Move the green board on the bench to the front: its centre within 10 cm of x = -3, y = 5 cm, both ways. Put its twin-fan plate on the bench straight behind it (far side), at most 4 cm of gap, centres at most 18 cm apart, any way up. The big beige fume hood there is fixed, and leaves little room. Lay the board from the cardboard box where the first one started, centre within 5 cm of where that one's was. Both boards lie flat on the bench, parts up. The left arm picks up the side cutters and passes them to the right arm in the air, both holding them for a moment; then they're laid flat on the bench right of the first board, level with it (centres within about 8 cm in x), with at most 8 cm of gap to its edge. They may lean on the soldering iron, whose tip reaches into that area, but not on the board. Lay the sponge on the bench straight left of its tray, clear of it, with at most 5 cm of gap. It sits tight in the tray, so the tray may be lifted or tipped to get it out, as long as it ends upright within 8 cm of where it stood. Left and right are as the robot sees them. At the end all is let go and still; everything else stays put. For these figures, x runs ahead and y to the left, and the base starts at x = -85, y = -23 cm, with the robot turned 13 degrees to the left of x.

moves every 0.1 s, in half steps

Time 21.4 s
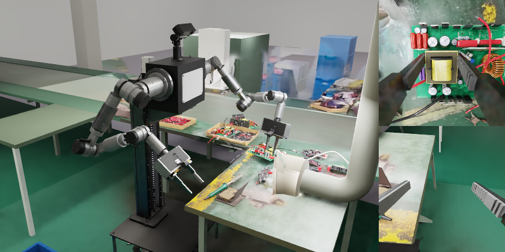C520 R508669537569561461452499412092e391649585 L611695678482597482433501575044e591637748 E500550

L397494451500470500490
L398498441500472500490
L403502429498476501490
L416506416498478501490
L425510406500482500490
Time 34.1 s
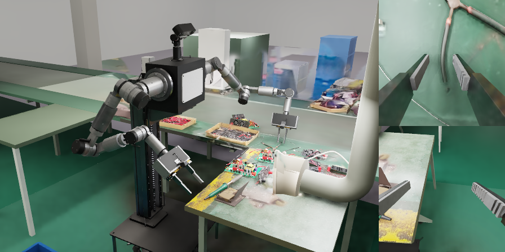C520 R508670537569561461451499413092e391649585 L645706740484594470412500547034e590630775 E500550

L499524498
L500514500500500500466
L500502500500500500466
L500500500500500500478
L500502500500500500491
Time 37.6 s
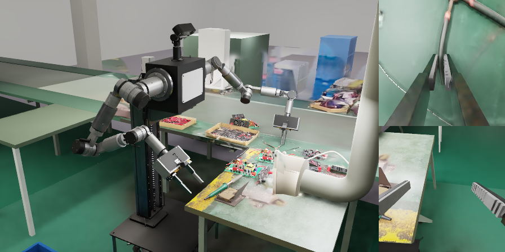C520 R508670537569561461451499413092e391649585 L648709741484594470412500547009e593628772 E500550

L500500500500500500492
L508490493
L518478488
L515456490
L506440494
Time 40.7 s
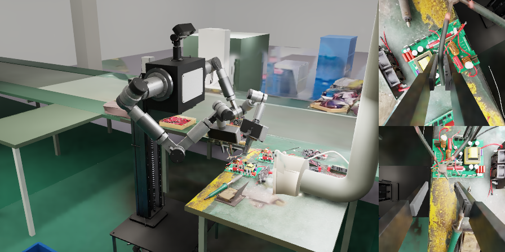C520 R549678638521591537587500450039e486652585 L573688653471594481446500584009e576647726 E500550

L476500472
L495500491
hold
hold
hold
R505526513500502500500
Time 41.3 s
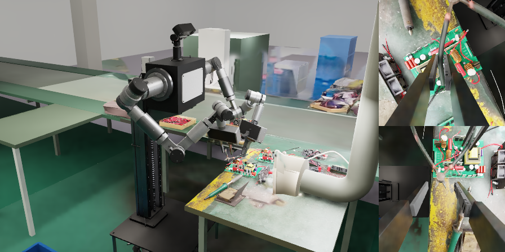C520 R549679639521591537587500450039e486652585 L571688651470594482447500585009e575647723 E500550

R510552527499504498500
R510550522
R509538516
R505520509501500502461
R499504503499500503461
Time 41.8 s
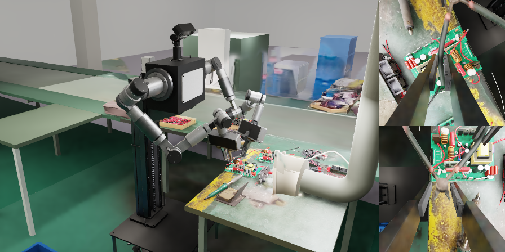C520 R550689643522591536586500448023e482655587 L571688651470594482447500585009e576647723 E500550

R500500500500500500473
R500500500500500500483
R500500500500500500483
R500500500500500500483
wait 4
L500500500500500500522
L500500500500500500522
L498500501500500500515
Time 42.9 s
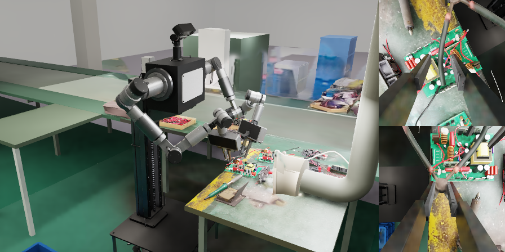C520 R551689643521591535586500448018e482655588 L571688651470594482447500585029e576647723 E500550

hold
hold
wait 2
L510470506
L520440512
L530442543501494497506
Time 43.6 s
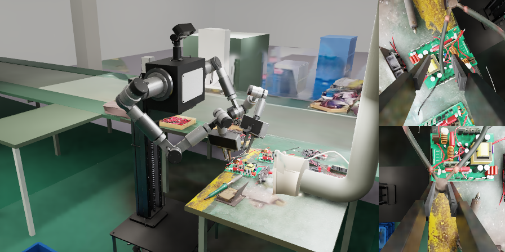C520 R551689643522591535586500448018e481655587 L574680653471594481446500584032e578645723 E500550

L536452574503486496506
R485510476 L537472594504480498510
R470518453500498500490 L539488604504478498508
R455528431500496500490 L538494607505478497511
R448534417 L535494606505478497508
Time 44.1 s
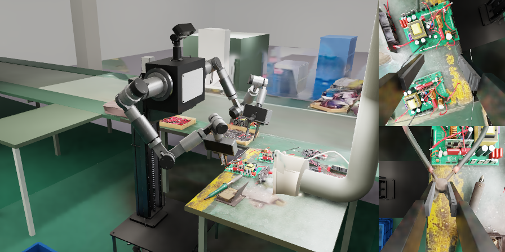C520 R544693632521591536587499450018e474659580 L584673679478595479431499572050e580647739 E500550

R448542417500498500490 L535492606504478498510
R452548424500496500490 L536492608504478498508
R475558454 L535494606505478497511
R496566484 L534492604505478497508
R509544491 L527494583504482498507e499486578
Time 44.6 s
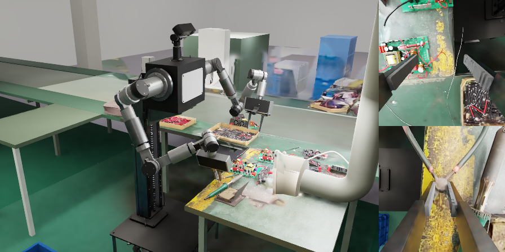C520 R536707619521591537588500452018e460663571 L594670707484596479417499556067e579647758 E500550

R517522486 L522496565502488499505e502482570
R524510482 L512498534502494499500
R526502481 L502500508
R515500490500500500514
R504500498500500500507
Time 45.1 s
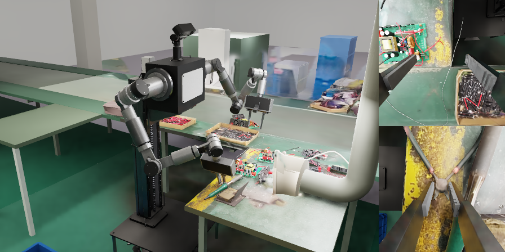C520 R541709615520591536587500451025e462662569 L596670714486597479415499553070e579645766 E500550

hold
hold
hold
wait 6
R496462500
R491424500
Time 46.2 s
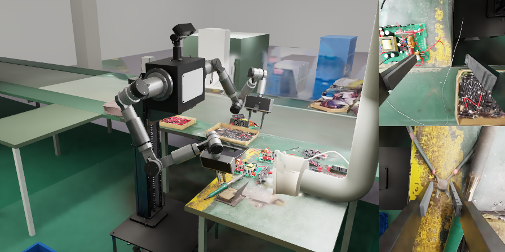C520 R540703615520591536588500452025e463661568 L596670714486597479415499553070e579645766 E500550

R499414469513504500500
R508412439525508500500
R516430407536514499500
R522448390545516499500
R521466379547516502500
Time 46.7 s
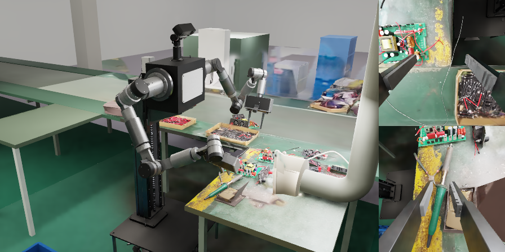C520 R544684594525575561583516446025e464657557 L596670714486597479415499552070e579645766 E500550

R520474378548516501500
R520492378549518498506
R520508378550518500506
R515514401541516501506
R513512423530512500500
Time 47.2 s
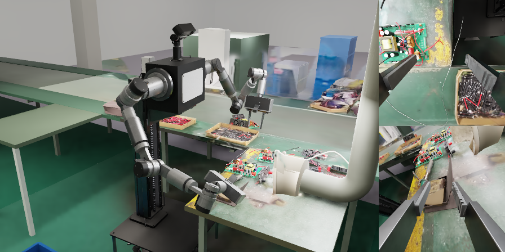C520 R549684564537543582575539446033e466650544 L596670714486597479415499553070e579645766 E500550

R508508459516506500500
R503500489
hold
hold
hold
R510518515500500500495
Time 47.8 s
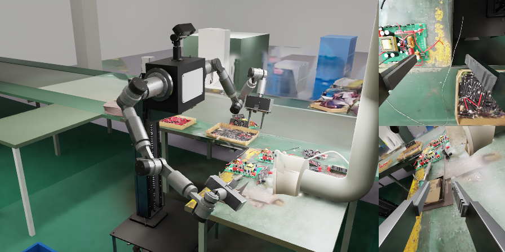C520 R550685561539540583574541446033e469647541 L596670714486597479415499553070e579645766 E500550

R522536532500502500495
R523534542
R522530545
R522526545
R520522546
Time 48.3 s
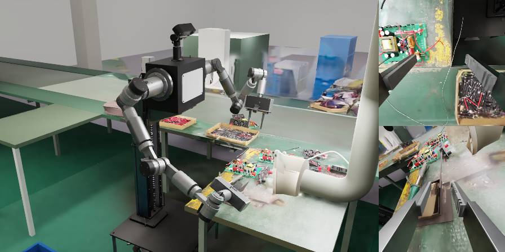C520 R557693572539539583573541446030e471650547 L596670714486597479415499553070e579645766 E500550

R512512526500500500470
R501504506500500500470
R500500500500500500481
R500500500500500500495
hold
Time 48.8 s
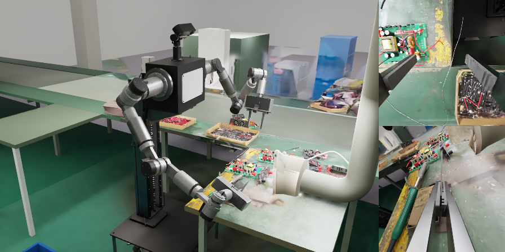C520 R558694575539539583573541446002e472650549 L596670714486597479415499553070e579645766 E500550

hold
hold
R510494493
R518488488
R520482487
R518478488
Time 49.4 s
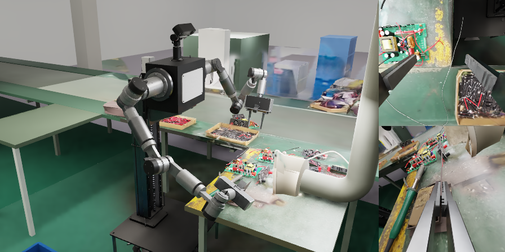C520 R561692572539540583574541446002e475648548 L596670714486597479415499553070e579645766 E500550

R511486494
R502496499
hold
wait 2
R504482500480504497498
R511464499459508492498
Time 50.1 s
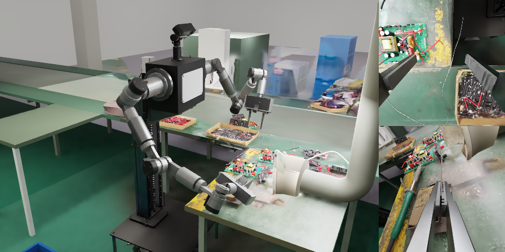C520 R562688572541548577573533440002e473650549 L596670714486597479415499553070e579645766 E500550

R520456507445508487498
R529452512435510485498
R535458515434510483498
R538464520434508483498
R536476528432510484498
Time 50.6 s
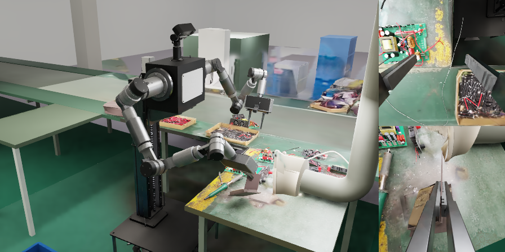C520 R570678575555577532567482428002e469655555 L596670714486597479415499553070e579645766 E500550

R536484533431510483498
R526498540434508483498
R519508547434508483498
R508516553438508486498
R500522555443506488498
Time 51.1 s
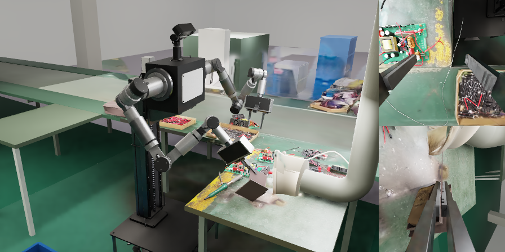C520 R576680586567571479555433449002e473658569 L596670714486597479415499553070e579645766 E500550

R497526554448502492498
R496526552449498494498
R496528552447498495498
R495532550445500496498
R497530545452500496498e487504589
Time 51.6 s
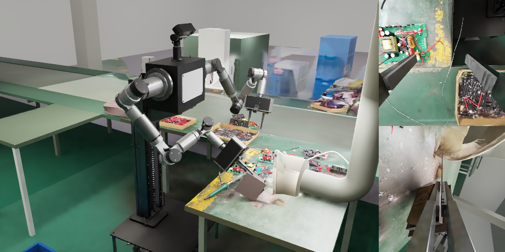C520 R575688599570548448550414488002e474659586 L596670714486597479415499553070e579645766 E500550

R498526538459498495498e479502587
R496516522478498498498
R499502507
hold
hold
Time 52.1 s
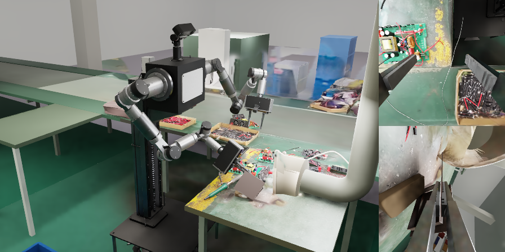C520 R574691603571540442550413500002e472660596 L596670714486597479415499553070e579645766 E500550

hold
hold
R502482487517500502498
R502466474536498503498
R501466456542500502498e473514462
R501470447543500504498e474512464
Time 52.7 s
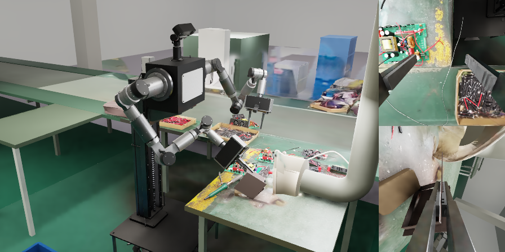C520 R575685597570556456552417478002e469661589 L596670714486597479415499553070e579645766 E500550

R501474447543500504498
R501474447543502504498
R500474445547500506498
R502474444549498507498
R497476440558494510498
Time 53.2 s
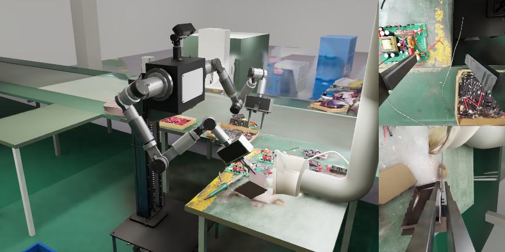C520 R575678583566574488558440445002e469660576 L596670714486597479415499553070e579645766 E500550

R492480436564490513498
R478490439565490515498
R467498447565490515498
R459512454568490516498
R456522456568490516498
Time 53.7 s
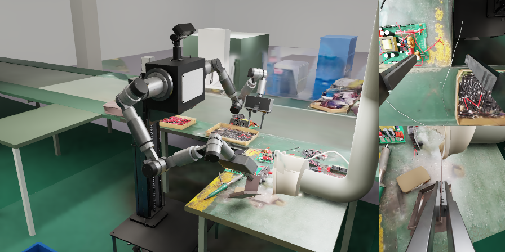C520 R567678569553573543570491429002e471655559 L596670714486597479415499553070e579645766 E500550

R455534463565492515498
R455540467565492515498
R462548475563490516498
R472550479560492515498
R486540487537496509498
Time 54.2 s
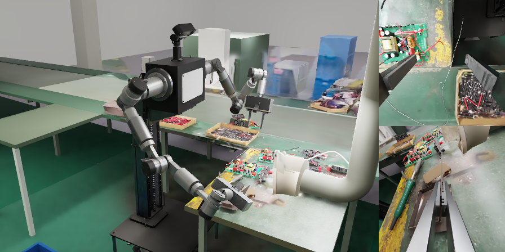C520 R556691561539544581574537444002e475646545 L596670714486597479415499553070e579645766 E500550

R496532493518498504498
R501516497508500502522
R502502499501502502522
R500500500500500500514
hold
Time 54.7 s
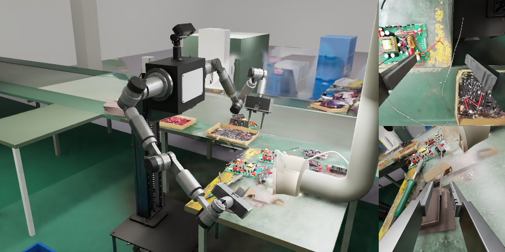C520 R556693561539539583573542446024e478641540 L596670714486597479415499553070e579645766 E500550

hold
hold
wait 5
R487486473
R475470445
R469446435500500500524
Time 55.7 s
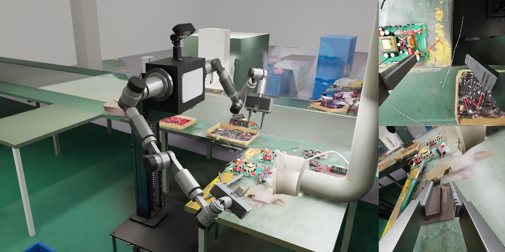C520 R553688554538539584574542447029e478638536 L596670714486597479415499553070e579645766 E500550

R467426431500500500524
R475432445497500499536
R484444463499500498524
R493472483500500500512
R497494495
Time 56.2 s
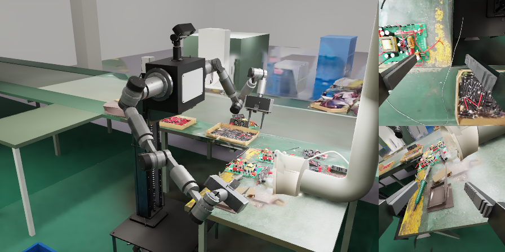C520 R548675543538540583574541446070e475634530 L596670714486597479415499553070e579645766 E500550

hold
hold
hold
hold
hold
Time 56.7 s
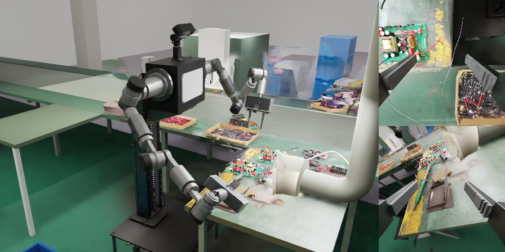C520 R548675543538540583574541446070e475634531 L596670714486597479415499553070e579645766 E500550

hold
hold
hold
hold
hold
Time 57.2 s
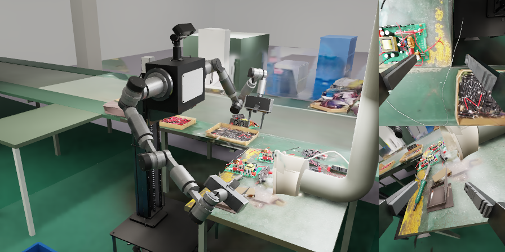C520 R548675543538540583574541446070e475634531 L596670714486597479415499553070e579645766 E500550

hold
hold
hold
hold
hold
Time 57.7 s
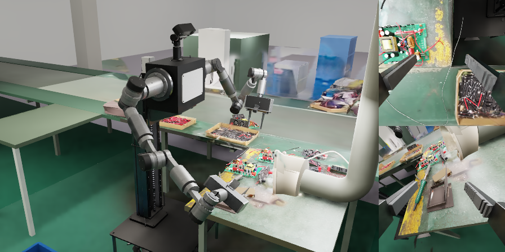C520 R548675543538540583574541446070e475634531 L596670714486597479415499553070e579645766 E500550

done
